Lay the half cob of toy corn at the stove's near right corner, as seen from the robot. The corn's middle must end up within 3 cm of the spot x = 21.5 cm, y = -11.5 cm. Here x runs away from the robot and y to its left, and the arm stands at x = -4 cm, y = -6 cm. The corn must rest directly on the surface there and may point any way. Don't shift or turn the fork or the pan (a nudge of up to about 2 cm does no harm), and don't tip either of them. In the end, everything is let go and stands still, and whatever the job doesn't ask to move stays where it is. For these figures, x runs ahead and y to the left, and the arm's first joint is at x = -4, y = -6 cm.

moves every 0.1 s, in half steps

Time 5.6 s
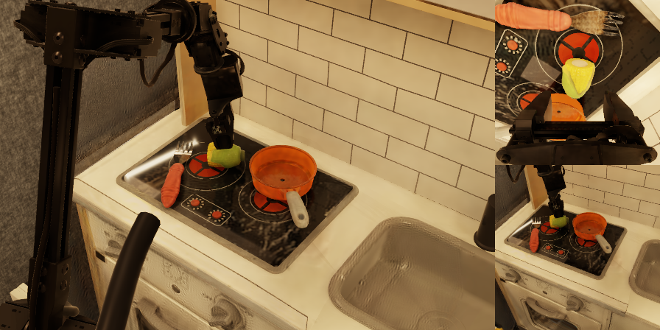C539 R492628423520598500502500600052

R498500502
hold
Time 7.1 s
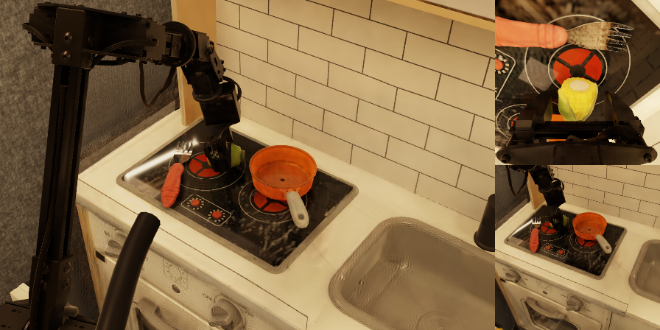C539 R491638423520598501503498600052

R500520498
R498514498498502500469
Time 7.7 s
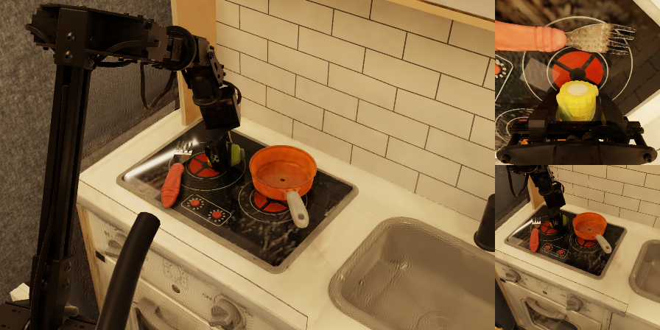C539 R491639423520598501504498600034

R499508496498500500487
R500506498
R500504498
R500504498
R500504498
R500504498
hold
R502482498
R503464495
R508444488
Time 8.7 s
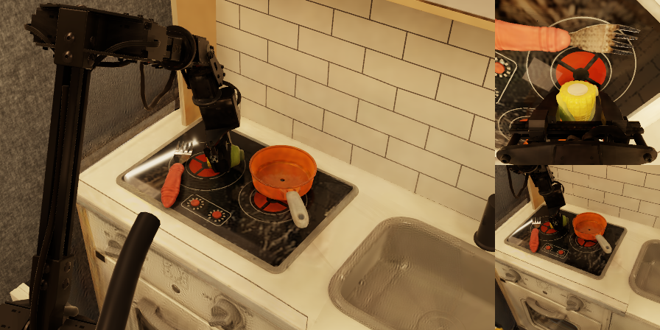C539 R491638422520598499505500600034

R511432482
R515432474
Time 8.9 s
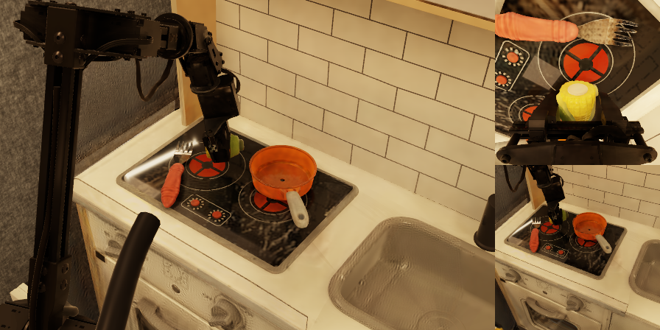C539 R491633420521598499503500600034

R516444466
R513466475
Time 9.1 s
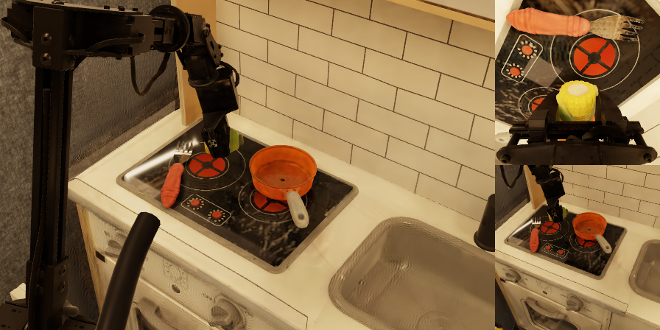C539 R491629418521598500502500600034

R514480489
R509488496
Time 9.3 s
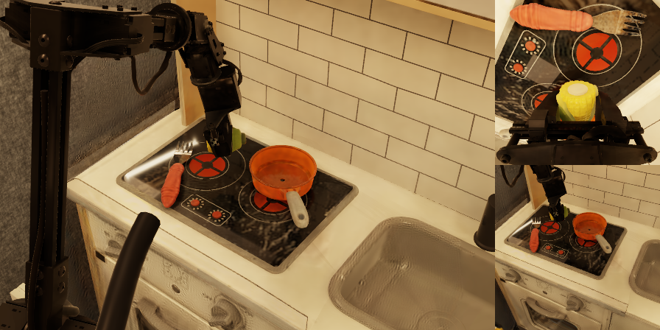C539 R492628417521598500503500600034

R506488499
R508486498
R508488498
R506490499
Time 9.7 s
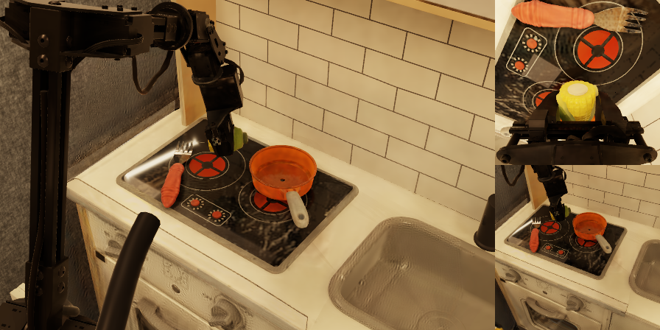C539 R492628417521598500503499600034

R504494501
R500496500
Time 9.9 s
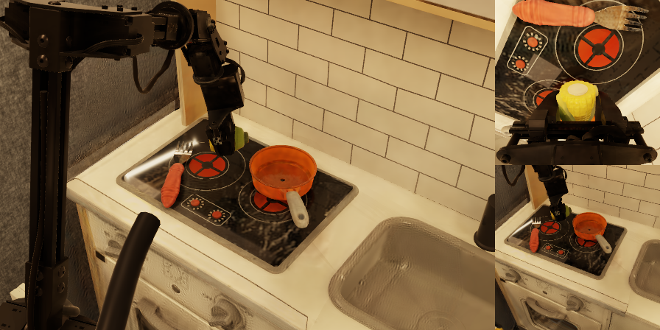C539 R493627416521598500503500600034

R500496502
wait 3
R507502472
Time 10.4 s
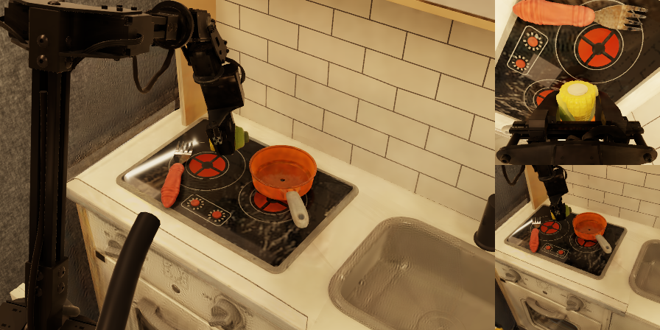C539 R493627415521598499503500600034

R516506446
R523504432
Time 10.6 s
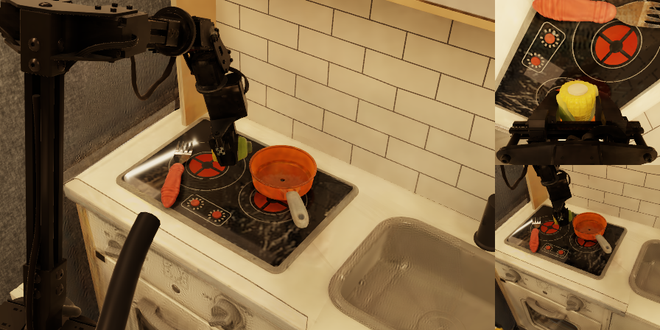C539 R494628409521598499503501600034

R525504430
R521504434
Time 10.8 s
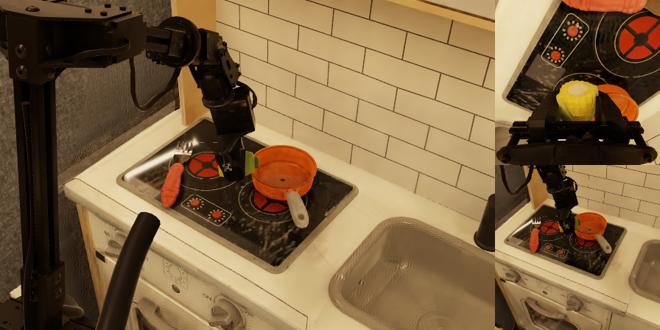C539 R496628403520598499503500600034

R521506434
R523508432
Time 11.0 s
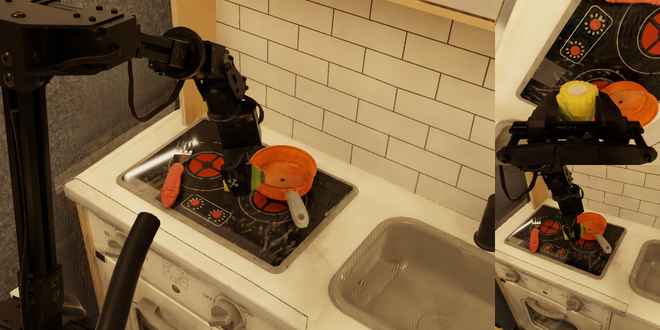C539 R498629396520598499503500600034

R523508432
R521510432
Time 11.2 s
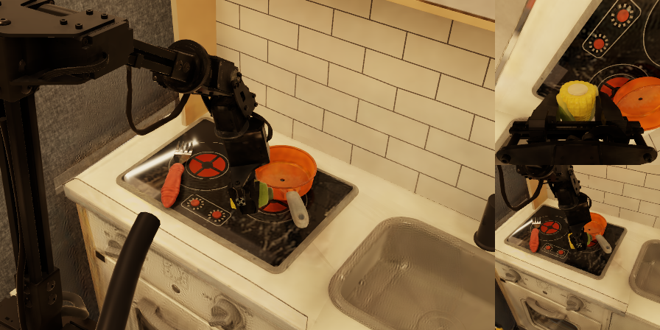C539 R500630389520598499503500600034

R521514431
R520514437
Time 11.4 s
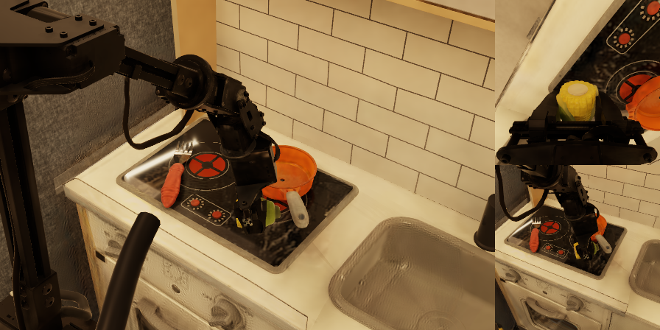C539 R502631383520598499503500600034

R519518443
R516522450
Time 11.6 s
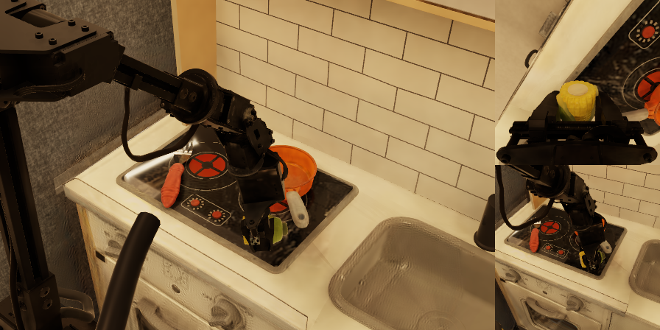C539 R504633378520598500503500600034

R513520454
R509512474
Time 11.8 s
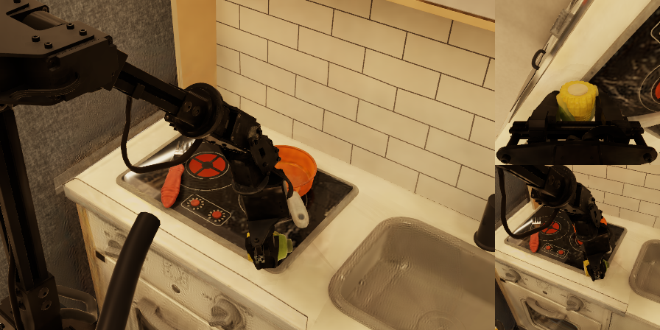C539 R505635374520598499504500600034

R507514482
R505520483
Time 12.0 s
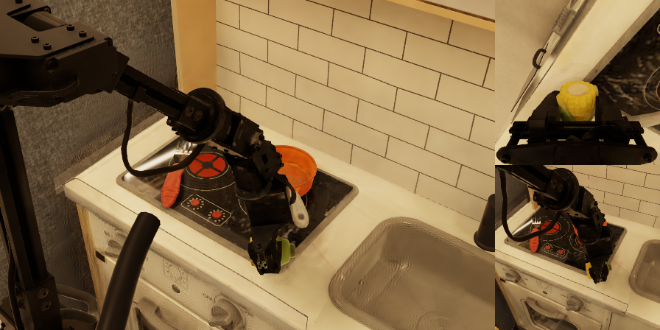C539 R505635373521598500505499600034

R504522481
R503518485
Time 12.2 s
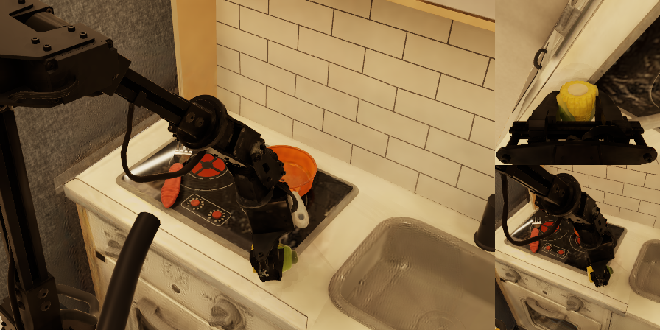C539 R506637371521598501505498600034

R502516487
R500516490
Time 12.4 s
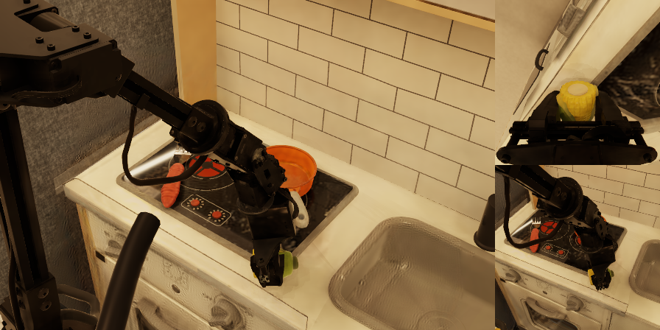C539 R506638371521598501506498600034

R500518492
R500520492
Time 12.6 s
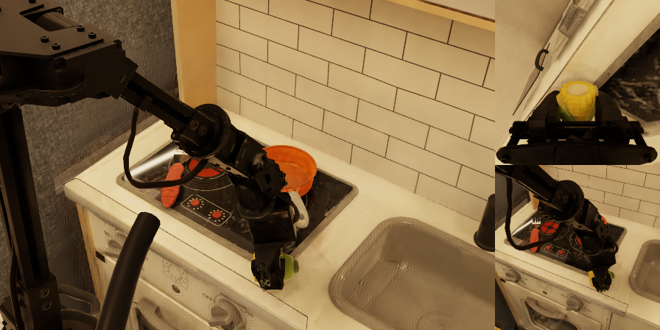C539 R506639370521598501505498600034

R501518494
R501514496
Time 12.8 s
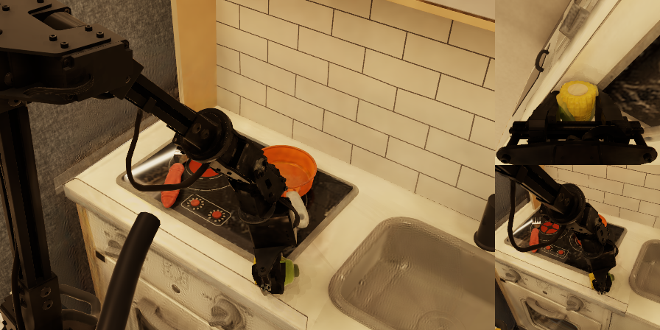C539 R506640370521598501505498600034

R499508496
R497506496
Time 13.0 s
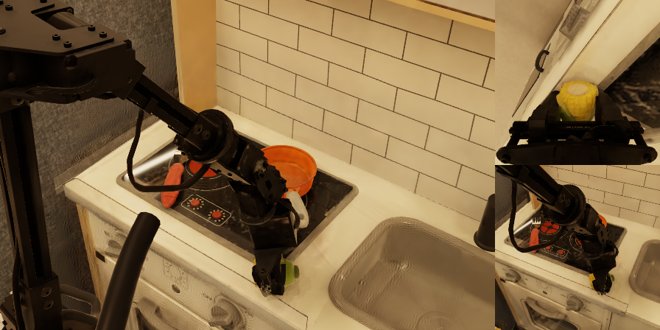C539 R506640370521598501505498600034

R500506498
R499506496
R499504496
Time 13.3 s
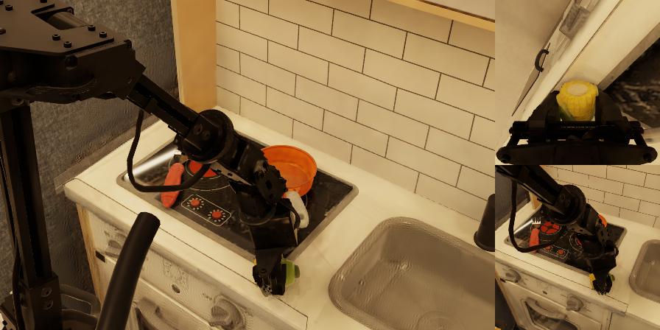C539 R507640370521598501504498600034

R497504496
R499504496
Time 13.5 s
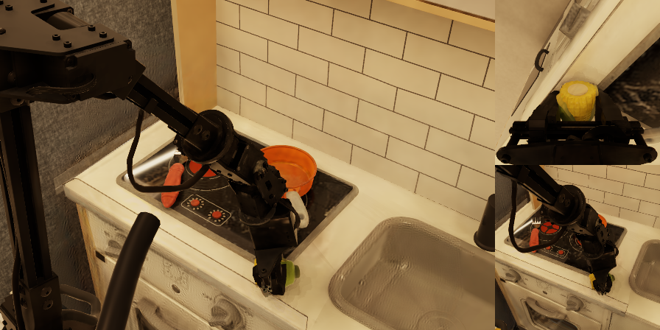C539 R507640370522598501504498600034

hold
R500502498498500500519
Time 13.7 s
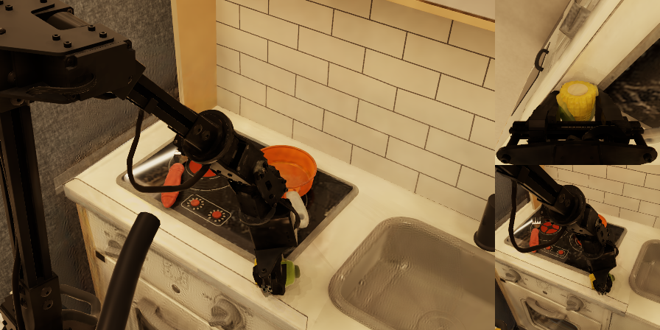C539 R507641370522598501504498600037

R498504498498500500519
R498502500500500502513
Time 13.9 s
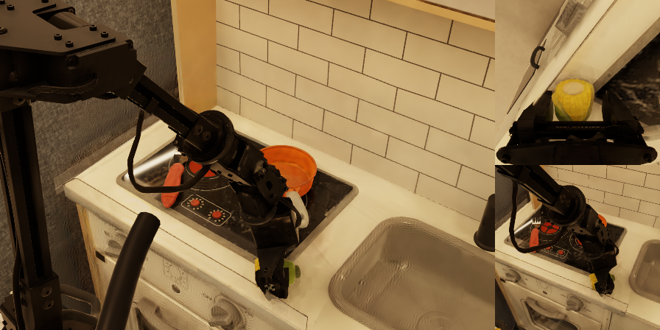C539 R507640371523597503503496600050

R497502496
R495502495
R497502495
R491480496
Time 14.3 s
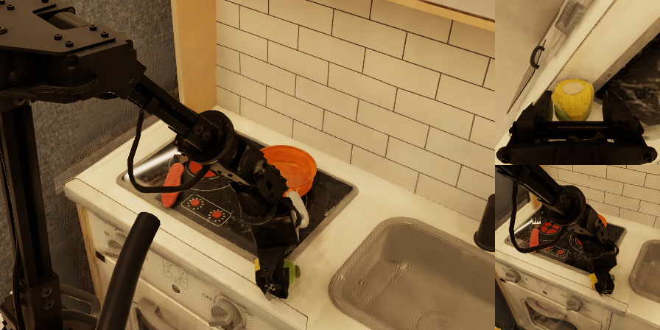C539 R507640371523597503502496600050

R485458497
R482434504
